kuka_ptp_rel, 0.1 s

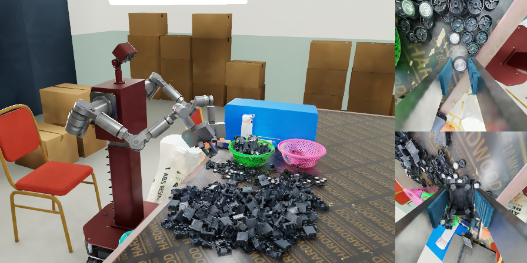R joints -31 96 54 -73 29 88 126, 528 -17 140, 45 35 -82, -87 -4 -49, 40. L joints -142 -92 142 -77 -39 102 6, 484 171 57, 11 -11 -99, -88 -48 -4, 23. Camera 1034 -1616 863, -32 88 -34, 94 34 0

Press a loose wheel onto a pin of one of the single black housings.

R: GRIP(0.0)
L: PTP_REL {A1 1.50, A2 2.03, A3 -1.45, A4 -5.98, A5 -0.80, A6 -3.32, A7 4.16}
L: GRIP(0.0)
